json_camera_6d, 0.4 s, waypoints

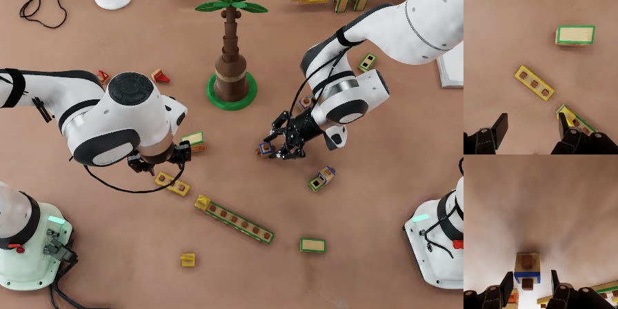R 108 -19 1108, -68 43 60, 23 89 -39, 50. L -158 34 952, 3 40 92, 97 -21 7, 65. Camera 1048, -2 -40 -92
{"right": {"position": [0.108, -0.019, 1.108], "rotation": [0.700, 0.125, 0.703, 0.227, 0.894, -0.385], "gripper": 0.050}, "left": {"position": [-0.158, 0.034, 0.952], "rotation": [-0.222, -0.891, 0.396, 0.975, -0.213, 0.066], "gripper": 0.065}}

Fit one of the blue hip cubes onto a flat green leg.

{"right": {"position": [0.100, -0.015, 1.125], "rotation": [0.701, 0.134, 0.700, 0.224, 0.891, -0.395], "gripper": 0.050}, "left": {"position": [-0.158, 0.034, 0.952], "rotation": [-0.222, -0.891, 0.397, 0.975, -0.214, 0.065], "gripper": 0.065}}
